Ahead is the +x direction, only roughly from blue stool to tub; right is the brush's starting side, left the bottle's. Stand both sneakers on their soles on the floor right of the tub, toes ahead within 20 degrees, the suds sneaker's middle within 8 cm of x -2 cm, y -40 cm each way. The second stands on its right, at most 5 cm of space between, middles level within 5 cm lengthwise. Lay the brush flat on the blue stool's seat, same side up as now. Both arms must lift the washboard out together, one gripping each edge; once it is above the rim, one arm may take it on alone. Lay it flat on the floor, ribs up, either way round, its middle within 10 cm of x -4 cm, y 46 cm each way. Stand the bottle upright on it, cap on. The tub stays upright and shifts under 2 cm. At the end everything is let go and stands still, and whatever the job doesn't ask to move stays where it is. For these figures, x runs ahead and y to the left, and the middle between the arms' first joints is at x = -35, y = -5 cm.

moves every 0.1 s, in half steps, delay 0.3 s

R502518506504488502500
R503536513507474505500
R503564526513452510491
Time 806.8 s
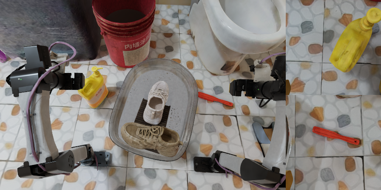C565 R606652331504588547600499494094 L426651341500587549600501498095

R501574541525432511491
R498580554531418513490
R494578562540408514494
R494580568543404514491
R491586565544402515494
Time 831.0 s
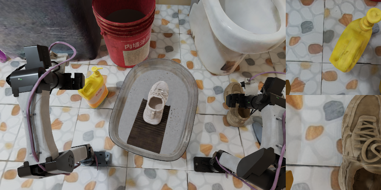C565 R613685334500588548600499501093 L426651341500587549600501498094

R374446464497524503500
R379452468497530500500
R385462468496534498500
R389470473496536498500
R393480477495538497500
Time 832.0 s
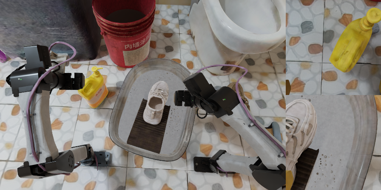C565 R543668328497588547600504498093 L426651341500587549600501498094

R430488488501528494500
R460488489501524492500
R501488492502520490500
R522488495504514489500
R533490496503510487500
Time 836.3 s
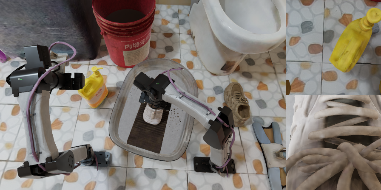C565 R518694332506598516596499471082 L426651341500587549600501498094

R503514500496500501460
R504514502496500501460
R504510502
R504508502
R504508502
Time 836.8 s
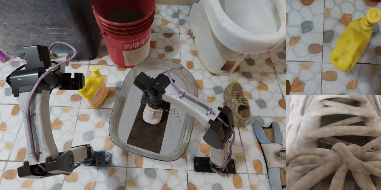C565 R518694332506599516596499471080 L426651341500587549600501498094

R504508502
R504508502
R504508502
R504508502
R504508502
R504508502
R504508502
R523462512516502492490
R544416521537504482490
R558368519553500479490
R571322519570494481490
R587302508570484491490
R605302501567476496490
R634350505549474496490
R646400513535474495490
R655440527523476494490
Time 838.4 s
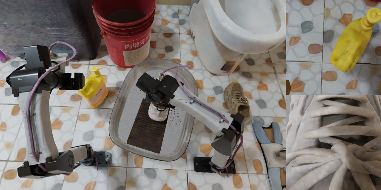C565 R528674331509591540598500478080 L426651341500587549600501498094

R649454529517474496490
R638452531518468500490
R630446535522466505490
R631446545531468503490
R630446556537470501490
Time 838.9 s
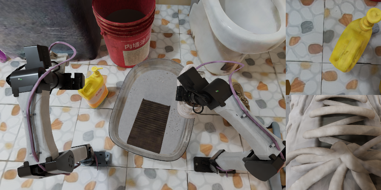C565 R561667332508590544599497489080 L426651341500587549600501498094

R624472571543478498490
R620492585549484496490
R592532582547492494490
R568552581549496493490
R540558573547496494490
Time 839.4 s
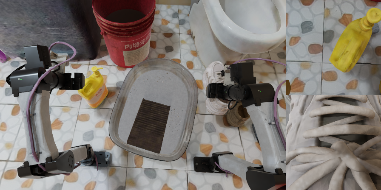C565 R593670336505589546600499492080 L426651341500587549600501498094

R528550571546498496490
R521538569544498497490
R515536568541500497490
R510526562536500496490
R506516555531500497490
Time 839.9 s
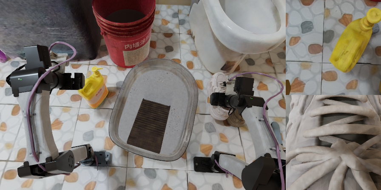C565 R602698337506589546599498490080 L426651341500587549600501498094

R507500552529500497490
R507492552529500497490
R504492539520498499490
R499498524513498500490
R497498515508498501490
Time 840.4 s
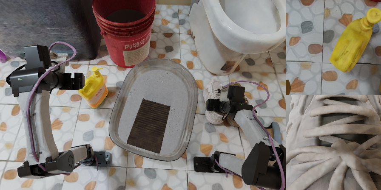C565 R602713337506589544599499490080 L426651341500587549600501498094

R496502511507498502490
R497498513507498502490
R497498513507498502490
R496498514507498502490
R495498512507498502490
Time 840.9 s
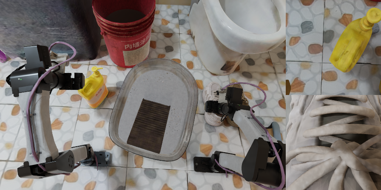C565 R602716336505591542600499490080 L426651341500587549600501498094

R496498514507498502490
R497498513507498502490
R497498513507498502490
R497498513507498502490
R496498514507498502515
R496498514507498502515
R496498514507498502513
R496496508505498503500
R497498503
hold
R498474494
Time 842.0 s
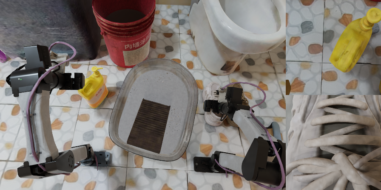C565 R602716337504589545600500491093 L426651341500587549600501498094

R499448490
R494410484
R490380482498502501500
R472372469492502506500 L529506494493504495500
R456382451481504511500 L556512490485508492500
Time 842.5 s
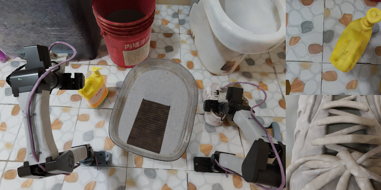C565 R601711337503589545600500491093 L426651341500587549600501498094

R424398433468506521500 L603526480472512482500
R402406423459510529500 L629536471461514478500
R381420417451512535500 L645544465453514474500
R373436413444516539500 L651548463447512471500
R363464411438518541500 L651552465446510470500
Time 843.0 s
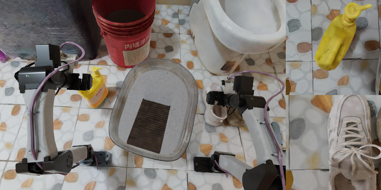C565 R589682335495590543599509493093 L443655340511592538599493486094

R359478412435520541500 L652556467446510470500
R356492417436522543500 L653558471446510470500
R353498427438522544500 L653560477445512468500
R357504437442522543500 L650562487446512467500
R356504446444522542500 L648564494451514466500
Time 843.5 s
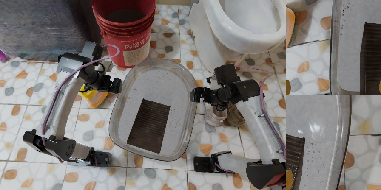C565 R560676324472595515594530484093 L474667335529596503594472479094

R381500461456520534500 L622550497460510471500
R403494474466518528500 L597536497468508474500
R444490486480514519500 L558510498479504481500
R471490490486510512500 L531496497488500486500
R489494493491506505500 L515490493492500491500
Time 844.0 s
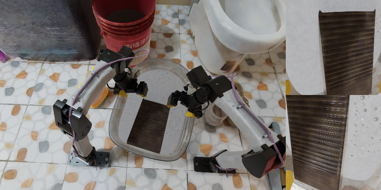C565 R536678316452588492584543467093 L498680335542587475586453481094

R495498491493504501500 L509492492493500495500
R498498491494502499500 L506494492495500497500
R498500491494502499500 L506494492493500498500
R499500493 L504496492
R499500493 L502498493
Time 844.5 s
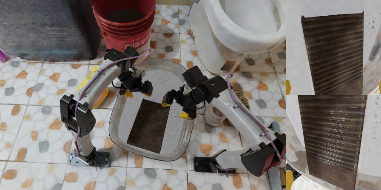C565 R534677316448585492581545463093 L500680335546585474584449481094

R502500493 L498504491
R502500493 L498506494
R502500496 L499504496
hold
hold
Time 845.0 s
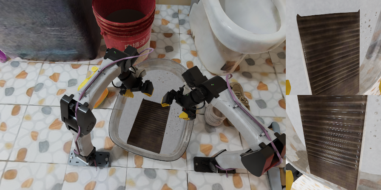C565 R534677316448585491581545462093 L501679335547584472583448482094

hold
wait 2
R490520498499498498500 L502524493497500505500
R481544495 L506548485493502511500
R471570493497498497500 L508578475488504517500
R466588494499498496500 L509596477488504523500
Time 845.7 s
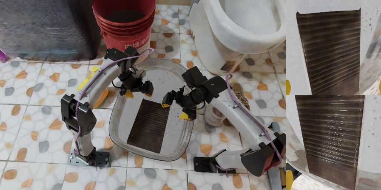C565 R533678315449585489581544462093 L501680334545584470584449483094

R467586501 L507600481493502519500
R468582506507502502500 L506594485497500513500
R474574509509506508500 L501584489501498502500
R476568509512508514500 L505576493504496492500
R478552511514510520500 L510558499503492482500
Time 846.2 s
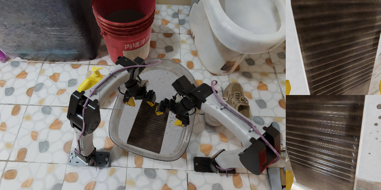C565 R528694310452586483584539462093 L503697326535584459589456486094

R475532513517510527500 L515536503503490472500
R473506517520510533500 L520514509503490466500
R470494520521510537500 L519502510503490463500
R471490522521510537500 L519494510503490463500
R475492520518510534500 L521494506503490463500
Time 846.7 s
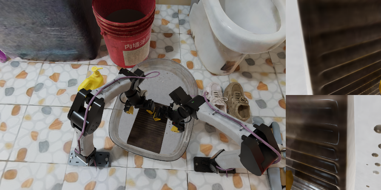C565 R527706308446583486579545459093 L503709322541580456587451492094

R474492522517510533500 L524496504504492468500
R473496520516510531500 L524498501504492471500
R478494518514508523500 L518494503505494478500
R484490516511506517500 L512492505506496485500
R490488513509504511500 L509492505507498489500
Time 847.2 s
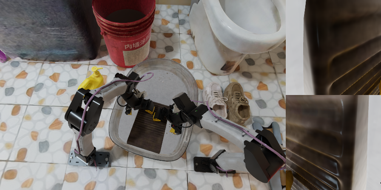C565 R523708308432573494568560458093 L505711322557570457577437499094

R493488511509502508500 L507492502505500491500
R495490507508500506460 L503492500505500493460
R497492505508500506460 L502492499503500495460
R500494503505500503460 L499496498503500497460
R500500500503500500460 L497502497505502506460
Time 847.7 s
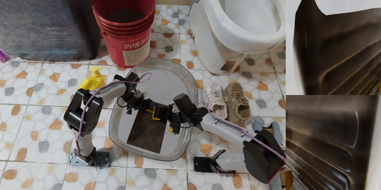C565 R521707310428569498564565458075 L507711323562566458573432500076

R498498501502500499460 L496502498504502507460
R498498501502500499460 L496502498504502507460
L496502498504502507490
L496502498504502507490
L496502498504502507490
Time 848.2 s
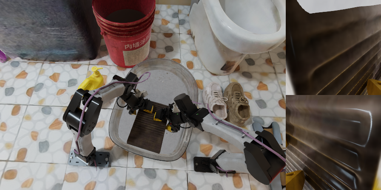C565 R521707310427568499563566460069 L507710323565564459570429500068

L496502498504502507490
L496502498504502507490
L496502498504502507490
L496502498504502507490
L496502498504502507490
R501480502506500501490 L496482498508500506490
R501462502510500499490 L496462501513500503490
R501438502514500498490 L496436501517500502490
R500422503519500497490 L496418501522500498490
R501418504524498501490 L495412504523498494490
R505420509528500505490 L495414509525496490490
R507424512529500510490 L496418511524496485490
R507426515530498511490 L496422514525494480460
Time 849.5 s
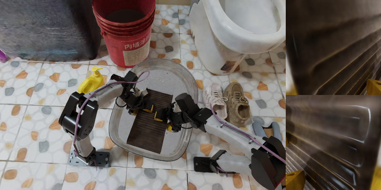C565 R522699309427569503563568463067 L507702322567564462569428499066

R506426516533496514490 L494422515524494475460
R505422519535496517460 L496420514524494472460
R507418520536494522460 L497416515524494467460
R508414522538494523460 L497414515523492465460
R506414523536492527460 L497412518522490464460
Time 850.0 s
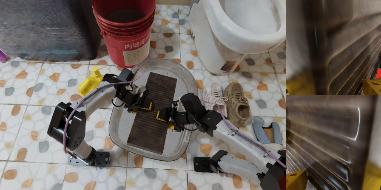C565 R523690308423563509558576470062 L506691322574560469562422498057

R505412525536490530460 L498410517520490462460
R503410526534490534460 L498408517520490462460
R503406526534488534460 L498406517521490459460
R502400524534488537460 L498402517521490456460
R501394526535488541460 L498398517521490454460
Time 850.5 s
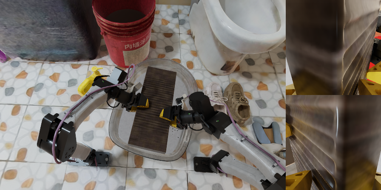C565 R524680309415552511549584479052 L505681322584548476550413501048

R501388526533486546460 L498392517523488452460
R502380527533486548460 L498384517523488450460
R501376526532484554460 L499378514525490445460
R499374524533484558460 L499374514525490443460
R499376521534484560460 L497374513528492443461
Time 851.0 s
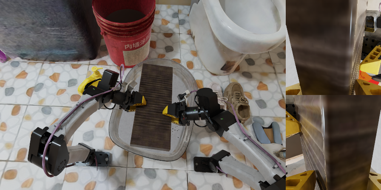C565 R526671311407535507534593482042 L503672322594532487533406511040

R500372518536482561460 L498370507532494442462
R499380511541484549462 L500376503538500452464
R501388502546486540463 L500384497546506462465
R501396494548486530464 L504392489550510469466
R501408492549488524465 L503404485551512473467
